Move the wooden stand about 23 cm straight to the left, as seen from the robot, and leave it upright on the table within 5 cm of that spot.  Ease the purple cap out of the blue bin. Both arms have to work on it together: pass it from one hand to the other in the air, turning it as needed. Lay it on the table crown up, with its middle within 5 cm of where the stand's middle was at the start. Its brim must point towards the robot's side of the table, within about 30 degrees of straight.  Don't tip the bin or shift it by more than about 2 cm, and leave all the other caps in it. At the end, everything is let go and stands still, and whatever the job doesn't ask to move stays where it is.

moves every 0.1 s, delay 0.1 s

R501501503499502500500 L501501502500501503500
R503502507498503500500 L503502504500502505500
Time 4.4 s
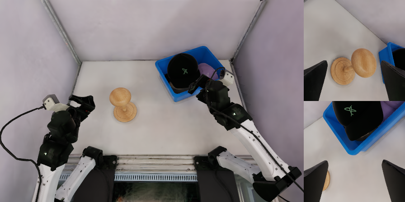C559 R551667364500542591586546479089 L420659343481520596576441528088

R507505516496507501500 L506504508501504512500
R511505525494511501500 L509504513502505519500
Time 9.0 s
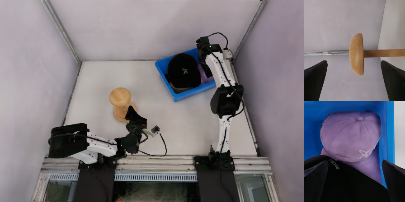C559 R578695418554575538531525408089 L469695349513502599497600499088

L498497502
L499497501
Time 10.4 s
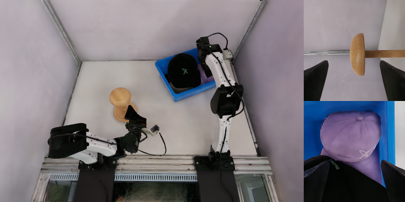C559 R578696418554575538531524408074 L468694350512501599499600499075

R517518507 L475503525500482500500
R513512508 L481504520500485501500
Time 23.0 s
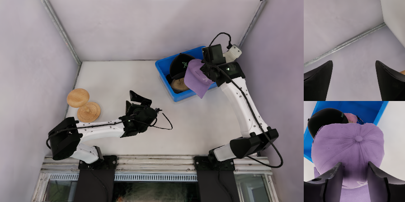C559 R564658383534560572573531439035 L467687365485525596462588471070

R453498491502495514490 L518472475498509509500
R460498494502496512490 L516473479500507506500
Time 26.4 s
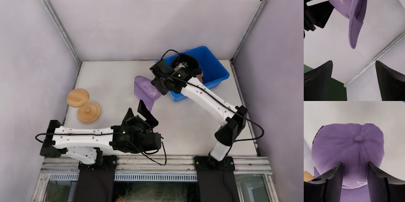C559 R500676375488576563569552451035 L478664339511533594428568484070

R490499504500500504490 L501502500
R495499502 L501502500
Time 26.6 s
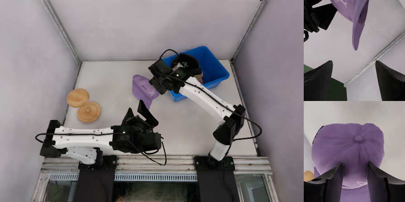C559 R498676376486576564568554451035 L478664339511533594428568484070

L501502500
L501502500
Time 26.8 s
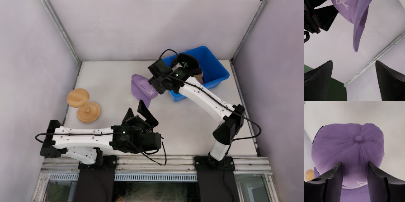C559 R497676376484575564567555451035 L478664339511533594428568484070

L501502500
L501502500
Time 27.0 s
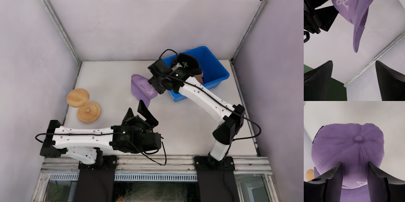C559 R497676376484575564567556451035 L478665339510533594428568484070

L501502500
L501502500
L501502500
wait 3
L500503503500500500465
L501504506500500500465
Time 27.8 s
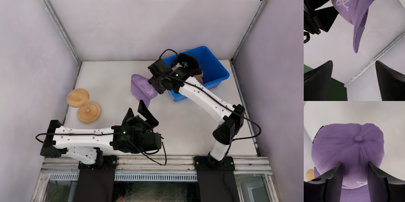C559 R497676376484575564567556451035 L479665339510533594428568484065

L501508516499500501475
L500512524
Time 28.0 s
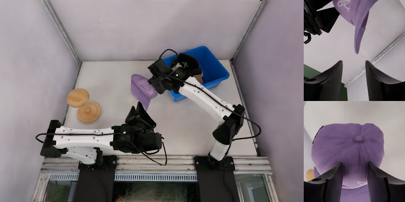C559 R497676376484575564567556451035 L479665340511532594428568485036

L499512530
L502508527499502498500
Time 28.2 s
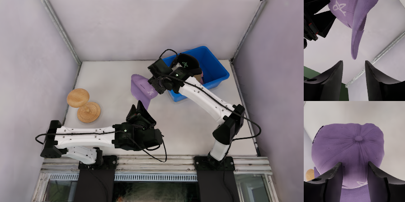C559 R497676376484575564567556451035 L478669345507533594426565483035

L505504522499504496500
L507502516499504496500
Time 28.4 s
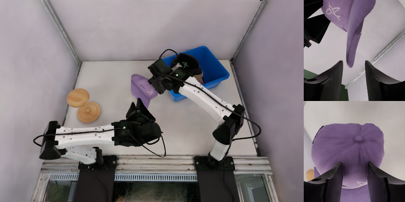C559 R497676376484575564567556451035 L478670348507534594426565482035

L506501513499504496500
L505501511499503496500
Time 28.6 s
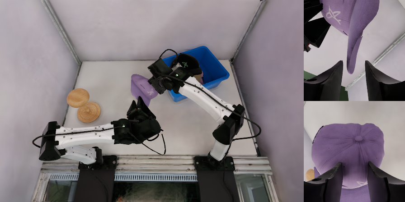C559 R497676376484575564567556451035 L479670351508534594426565483035

L503502511499503497500
L502503511499502497500
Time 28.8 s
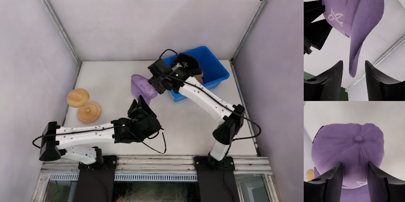C559 R497676376484576564567555451035 L480671352509534594426565483035

L502502509500502497500
L502502508500502497500
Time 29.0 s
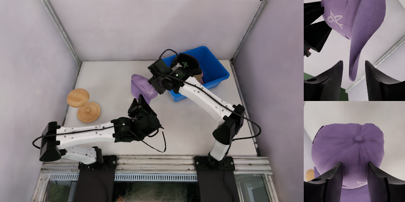C559 R497676376484576564567555451035 L480671353509534594426565483035

L502503508499502497500
L501502506499502498500
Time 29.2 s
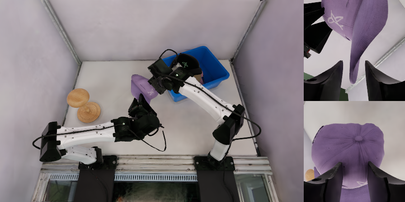C559 R497676376484576563567555451035 L480671355509533594426566484035

L500502504
L501502502
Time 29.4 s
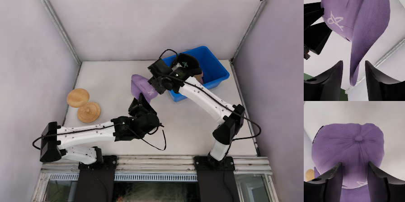C559 R497676376484576563567555451035 L480671355510534594426566484035

L500502502
L500502502
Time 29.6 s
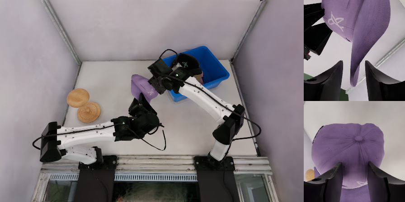C559 R497676376484576563567555451035 L480671355510534594426565484035

L500502501
L499501501
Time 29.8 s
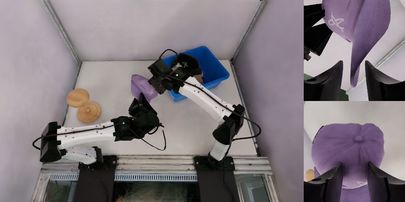C559 R497676376484576563567555451035 L480672355510534594426565484035

hold
L499498500
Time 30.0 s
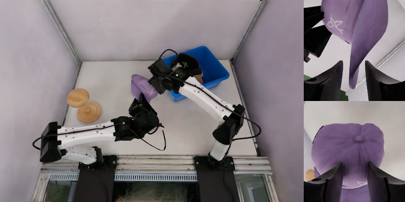C559 R497676376484576563567555451035 L480672356511534593426566484035

L499498500
hold
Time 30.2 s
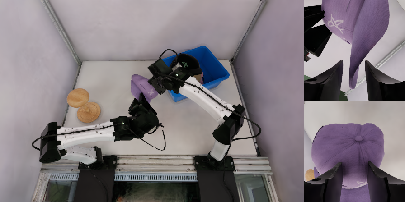C559 R497676376484576563567555451035 L480672356511534593427566484035

hold
hold
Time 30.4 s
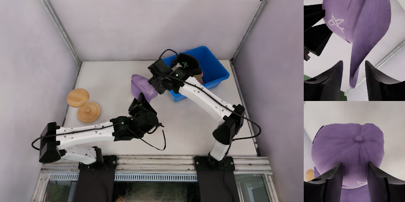C559 R497676376484576563567555451035 L480672356512534593427567485035

hold
L499500500500499500465
L499500500500499500465
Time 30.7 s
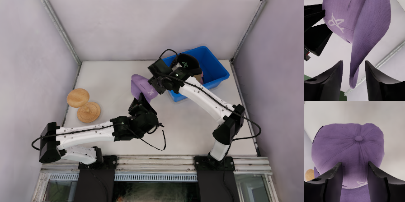C559 R497676376484576563567555451035 L480672356512534593427567485024

L499500500500499500477
hold
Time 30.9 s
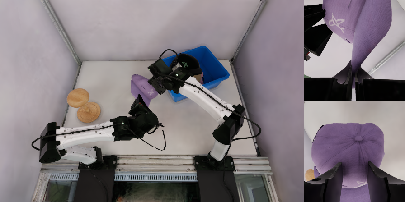C559 R497676376484576563567555451035 L480672356512534593427567485002

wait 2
R501499500501500500531
R500499500501500500531
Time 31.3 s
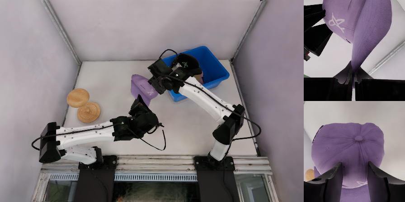C559 R497676376484576563567555451035 L480672356512534593427567485001

R500499500501500500530
hold
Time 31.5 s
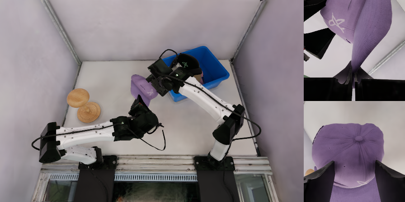C559 R497676376484576563567555451065 L480672356511535593427566484001

R502495497 L501498500
R503492493 L501498500
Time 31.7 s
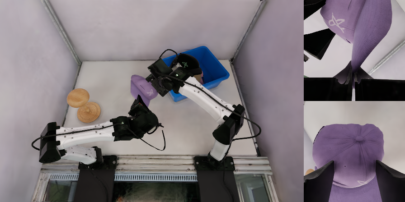C559 R497676376484576563567555451065 L480672356511535593427566484001

R507481484 L501498500
R511470474501499499500 L501498500
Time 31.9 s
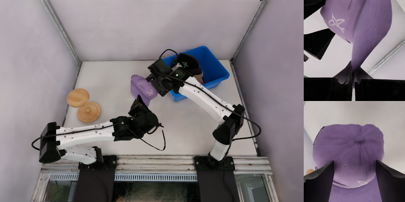C559 R497676376485576564567555451065 L480672356511535593427566484001

R510471474 L501498501
R524472475504496497500 L499501501501499498499
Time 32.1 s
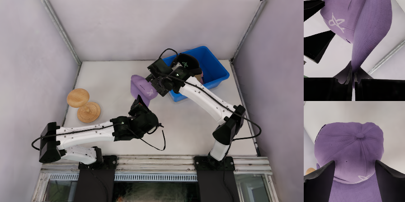C559 R497671373484575564568556452065 L480672356511535593427566484001

R538477479507493494500 L497503501502498496500
R541484482507492493500 L495504501502497495500
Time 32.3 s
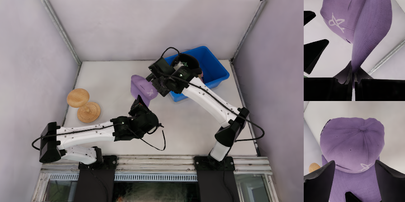C559 R498668371482574565568557454065 L480672356511535593427566484001

R546488486509490491500 L489513501503494490500
R546490493511488490500 L484521502503491487500
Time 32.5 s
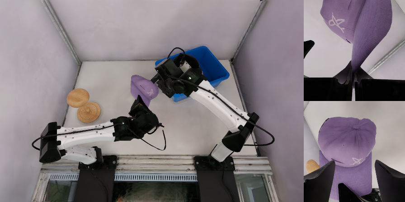C559 R507664367481571568571557460065 L480673356511534593429568483001

R538496496510488490500 L483521502503490486500
R533496496510487491500 L478522503505488481500
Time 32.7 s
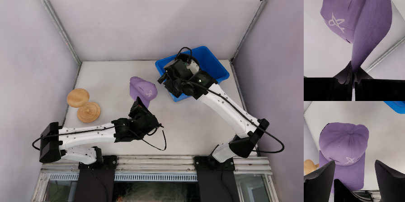C559 R515663367483568571575556465065 L477679356508534594432571481001

R527495495510485492500 L475524503506486477500
R521498495507486493500 L471531503507484474500
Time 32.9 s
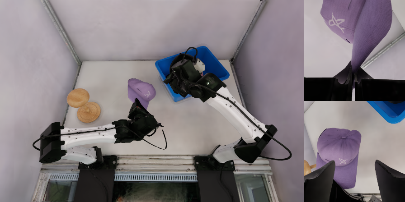C559 R520662367482565574579554471065 L475682356505532595438576478001

R515498496506488495500 L469531503507483472500
R504499497503490497500 L469529503508483469500
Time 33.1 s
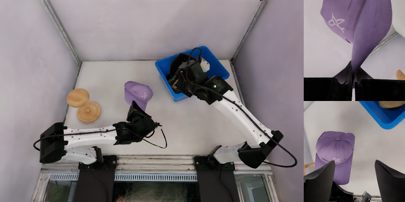C559 R524660366481562576581553476065 L470688356501529596447581476001

R497504497501492498500 L470530502509483469500
R495506497500494499500 L469533502509483470500
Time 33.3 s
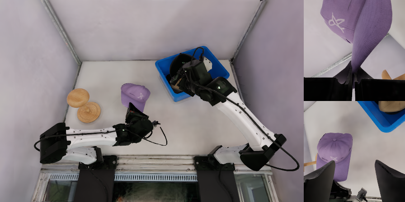C559 R525659366480561576582553479065 L467692357498527596457586475001

R495506497499495499500 L470534502509483470500
R496506497499496500500 L469535502509484470500
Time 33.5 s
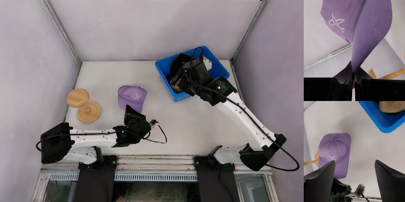C559 R525660366480561577583552480065 L461699357492525597471592474001

R496505497499496500500 L470532501509485471500
R496505497499496500500 L477524500508488476500
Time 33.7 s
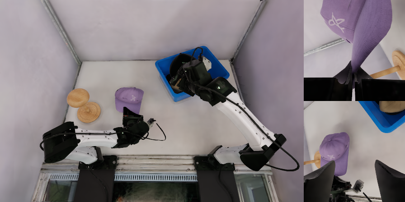C559 R524660366479562576583552481065 L456705357488523597484595475001

R498503497 L485520500507491481500
R499500498 L491519500506494485500
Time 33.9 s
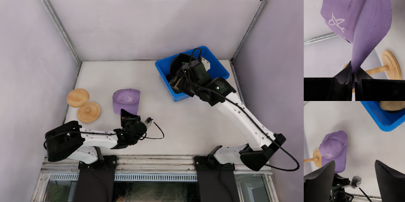C559 R524661366478562575584552482065 L454708357486522596491597477001

R500498499 L492521500504495489500
R501498500 L491519500503496491500
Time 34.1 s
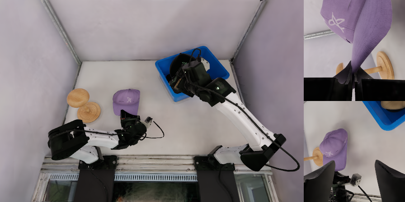C559 R523661365477562575584552483065 L454711357485521597497598478001

L493510500503497492500
L494508500503498493500
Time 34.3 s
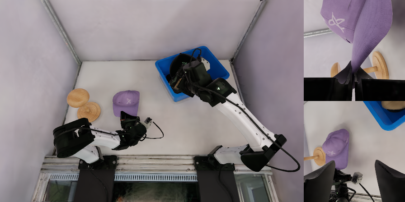C559 R523661365476562575584552483065 L453714357484521596499598478001

L495508499503498495500
L495511499502498497500
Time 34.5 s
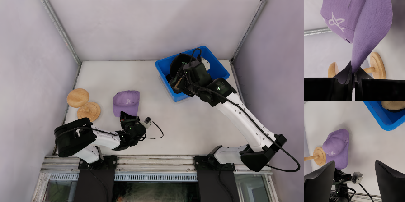C559 R524661365476562575584552483065 L453714357484520597502598480001

L495511499
L495508499
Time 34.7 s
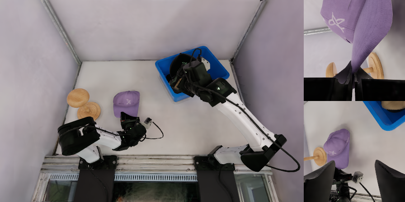C559 R524661365477562575584552483065 L453717357484520596502598480001

L495507499502499498500
L494507498
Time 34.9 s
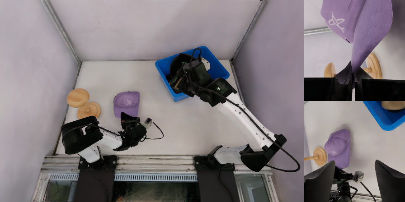C559 R524661365477562575584552483065 L453717357484520597503598480001

L494505498
L494502499
